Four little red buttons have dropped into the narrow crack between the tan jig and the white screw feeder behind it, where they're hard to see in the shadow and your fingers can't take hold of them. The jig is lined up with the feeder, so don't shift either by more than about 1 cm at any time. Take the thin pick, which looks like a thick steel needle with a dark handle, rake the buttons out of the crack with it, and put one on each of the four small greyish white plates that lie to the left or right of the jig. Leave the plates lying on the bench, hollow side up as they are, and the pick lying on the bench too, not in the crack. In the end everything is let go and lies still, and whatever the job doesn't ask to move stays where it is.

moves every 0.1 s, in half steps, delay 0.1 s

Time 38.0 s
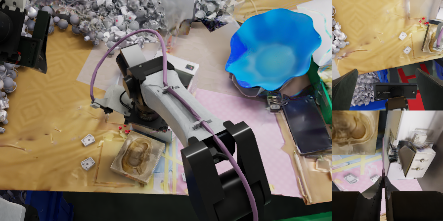C557 R497679352494598518525484595003 L432624356512587548597500475087

R486496504502496502497
R488500504500498500497
R488504504
R486504504498500500497
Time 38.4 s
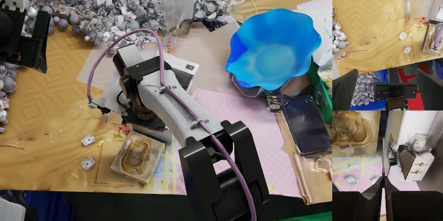C557 R496680352494598518524484596003 L432624356512587548597500475087

R490500503
R494498503
R498496500
R498494500
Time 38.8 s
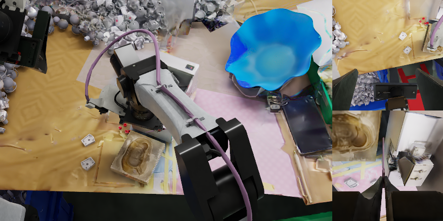C557 R494680353494598517524485596003 L432624356512587548597500475087

R498494500
R498496500
R498496500
R498496500
R498496500
R498496500
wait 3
R494502503498502498497
R487504506496504499497
R481514509494506497497
R481524509491508495497
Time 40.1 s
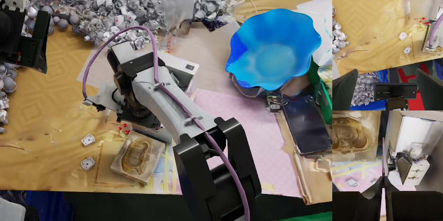C557 R493679354494598517525485596003 L432624356512587548597500475087

R483528506489508495497
R483526508491510495497
R485522508491510495497
R487520506494508497497
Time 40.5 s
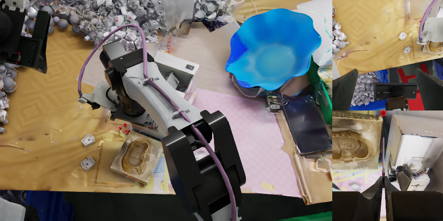C557 R489682355496599511528490595003 L432624356512587548597500475087

R489520506494506497497
R491520505494506497497
R489520506494506497497
R488522504494506497497
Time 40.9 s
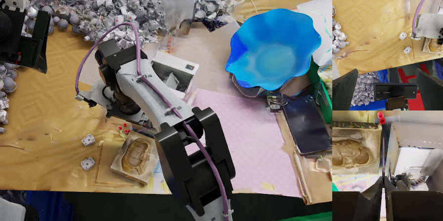C557 R487684356498600509531492595003 L432624356512587548597500475087

R492518501494504497497
R496514501
R500512500
R500512500
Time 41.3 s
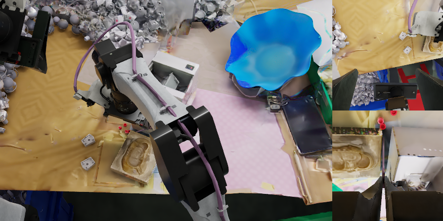C557 R486685356499600507533494594003 L432624356512587548597500475087

R502512500
R502512500
R502510498
R502506500
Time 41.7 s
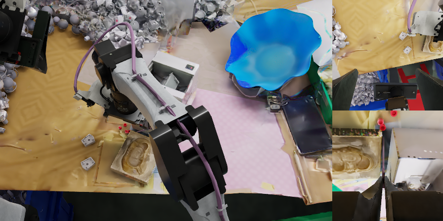C557 R486686356499600506533495594003 L432624356512587548597500475087

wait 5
R496504501
R492508501498502498497
R482506504
R475504508498504498497
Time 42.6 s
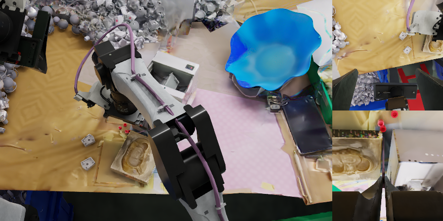C557 R485687357500600505534496594003 L432624356512587548597500475087

R469504508
R467504511
R469504508
R471504508
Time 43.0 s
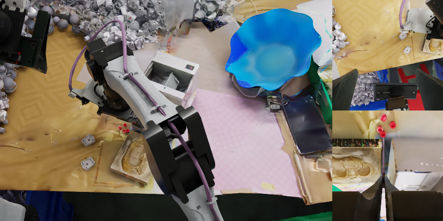C557 R482687358501600504535496594003 L432624356512587548597500475087

R480498505
R486490504
R490476503
R491466505
